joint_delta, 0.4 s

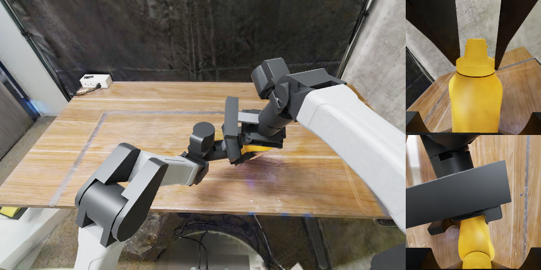R joints 19 104 104 -64 2 -69, 413 -153 211, 43 12 -90, 90 -6 42, 37. L joints -29 130 78 50 47 28, 460 -135 116, 23 -97 -3, -88 -20 -44, 43. Camera 30 11 622, 69 3 -72, 2 -100 -1

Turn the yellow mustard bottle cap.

R492516533486495587487 L500499499503495503477
